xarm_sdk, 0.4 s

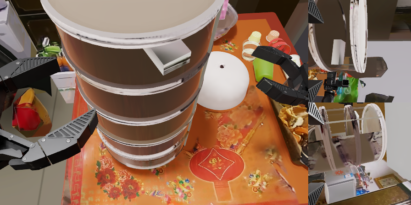R 512 -218 351, 29 92 27, 95 -25 -17, 108. L 377 104 486, 55 -83 -9, -83 -56 0, 107. Camera 157 25 762, 54 -4 -84, -8 -100 0
right.set_servo_cartesian([512.0, -217.7, 350.6, -33.1, -71.6, -72.9])
right.set_gripper_position(850)
left.set_servo_cartesian([376.7, 104.5, 485.7, 178.1, -84.9, -54.3])
left.set_gripper_position(840)

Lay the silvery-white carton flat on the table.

right.set_servo_cartesian([512.0, -217.8, 350.4, -33.2, -71.6, -72.7])
left.set_servo_cartesian([375.0, 100.4, 490.8, 177.5, -84.2, -52.7])
